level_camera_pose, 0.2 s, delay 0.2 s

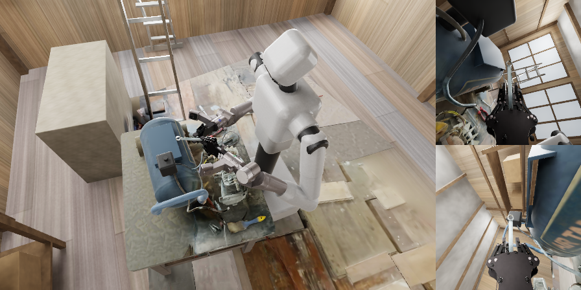R -99 889 623, -54 -36 -76, -19 93 -31, 27. L -66 894 615, -71 9 69, 19 -93 31, 12. Camera 1221, 0 84 55, 100 0 0
R475722406446464424481593469027 L483724404429509569519407531012

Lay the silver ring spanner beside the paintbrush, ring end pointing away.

R476726413451464421479593471028 L488724399428508569522408533000
